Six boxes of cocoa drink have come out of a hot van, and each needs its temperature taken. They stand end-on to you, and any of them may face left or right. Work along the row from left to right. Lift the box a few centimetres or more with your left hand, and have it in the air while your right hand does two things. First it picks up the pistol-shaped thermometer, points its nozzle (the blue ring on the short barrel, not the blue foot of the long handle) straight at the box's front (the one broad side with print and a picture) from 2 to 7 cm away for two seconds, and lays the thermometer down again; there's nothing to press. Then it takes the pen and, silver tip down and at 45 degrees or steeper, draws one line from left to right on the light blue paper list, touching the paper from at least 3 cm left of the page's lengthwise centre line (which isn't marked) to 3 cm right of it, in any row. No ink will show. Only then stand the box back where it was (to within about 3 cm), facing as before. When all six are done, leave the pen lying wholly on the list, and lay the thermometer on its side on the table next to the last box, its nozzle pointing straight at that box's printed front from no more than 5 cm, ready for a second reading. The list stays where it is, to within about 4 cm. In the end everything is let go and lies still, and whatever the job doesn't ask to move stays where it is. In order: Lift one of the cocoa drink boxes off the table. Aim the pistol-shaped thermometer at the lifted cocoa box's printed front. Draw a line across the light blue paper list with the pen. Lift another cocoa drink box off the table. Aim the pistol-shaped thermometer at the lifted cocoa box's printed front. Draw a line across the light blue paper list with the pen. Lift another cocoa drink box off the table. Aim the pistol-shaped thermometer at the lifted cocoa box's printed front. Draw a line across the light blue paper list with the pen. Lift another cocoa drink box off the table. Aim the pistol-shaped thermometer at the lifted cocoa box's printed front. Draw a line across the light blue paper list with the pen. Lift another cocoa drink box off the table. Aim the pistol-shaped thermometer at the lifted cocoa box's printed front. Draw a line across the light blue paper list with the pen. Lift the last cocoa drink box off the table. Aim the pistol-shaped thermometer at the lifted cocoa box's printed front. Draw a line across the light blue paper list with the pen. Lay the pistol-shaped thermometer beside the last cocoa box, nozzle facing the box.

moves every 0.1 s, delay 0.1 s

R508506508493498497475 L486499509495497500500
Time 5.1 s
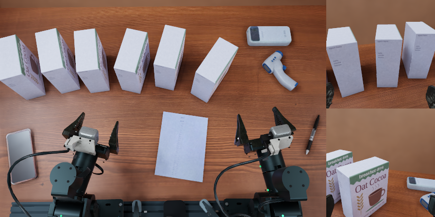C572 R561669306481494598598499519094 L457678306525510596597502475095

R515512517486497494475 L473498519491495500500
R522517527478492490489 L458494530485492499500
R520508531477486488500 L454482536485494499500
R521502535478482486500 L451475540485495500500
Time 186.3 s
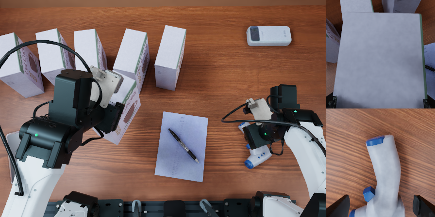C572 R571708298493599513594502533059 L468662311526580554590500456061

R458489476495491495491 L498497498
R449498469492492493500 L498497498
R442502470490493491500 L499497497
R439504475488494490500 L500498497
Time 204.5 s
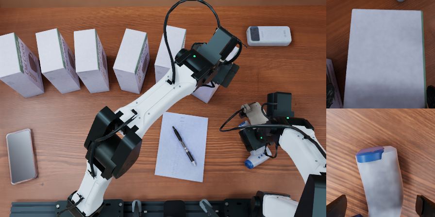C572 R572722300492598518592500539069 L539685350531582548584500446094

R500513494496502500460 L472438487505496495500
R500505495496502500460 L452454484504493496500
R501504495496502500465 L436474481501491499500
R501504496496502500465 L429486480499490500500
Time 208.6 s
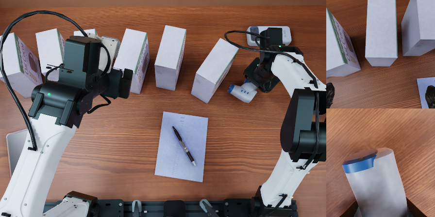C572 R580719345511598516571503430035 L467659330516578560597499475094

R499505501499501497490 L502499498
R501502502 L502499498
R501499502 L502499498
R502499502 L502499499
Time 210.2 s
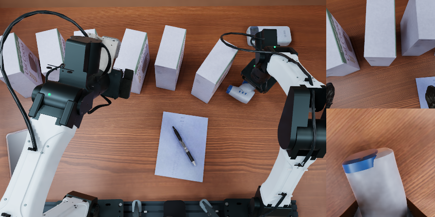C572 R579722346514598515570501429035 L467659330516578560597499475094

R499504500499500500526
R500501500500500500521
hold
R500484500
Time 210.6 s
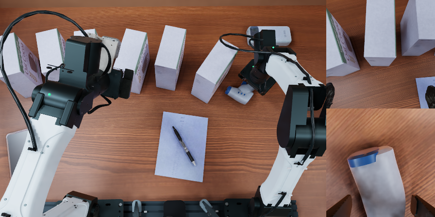C572 R579723346514598515570500429060 L467659330516578560597499475094

R500467499
R501445497
R503425501506500500500
R510419489509500500500
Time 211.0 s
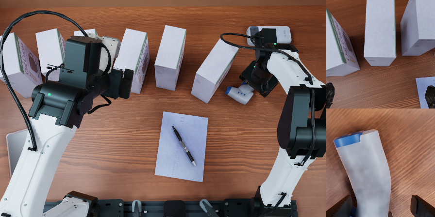C572 R579718341514599506570495429060 L467659330516578560597499475094

R516425475510500500500
R517443467507500500500
R517462463503499500500
R510482475
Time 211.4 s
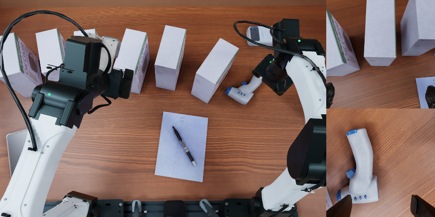C572 R582696334515598515569500428060 L467659330516578560597499475094

R505492485
R503496492
R502496493
R502495493
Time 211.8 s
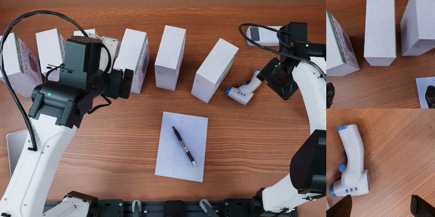C572 R583694331515598514570500428060 L467659330516578560597499475094

R502495493
R502495493
R502495493
R502495493
R502495495
R500496497
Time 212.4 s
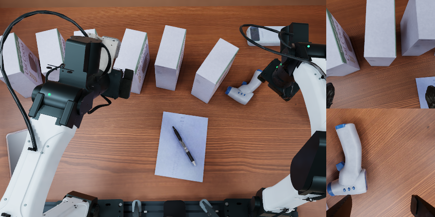C572 R584693330515598514570499429060 L467659330516578560597499475094

R499499499
hold
hold
hold
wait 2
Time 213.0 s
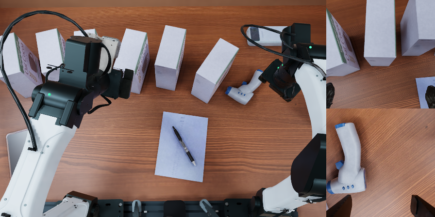C572 R584693329515598514571500429060 L467659330516578560597499475094

hold
hold
hold
hold
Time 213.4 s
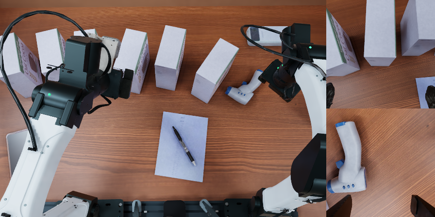C572 R584693329514598514571500429060 L467659330516578560597499475094

hold
hold
hold
hold
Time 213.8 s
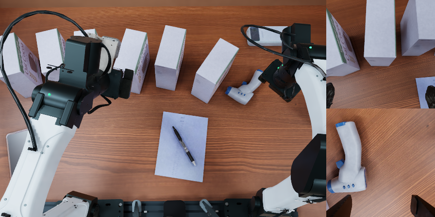C572 R584693329514598514571500429060 L467659330516578560597499475094

done
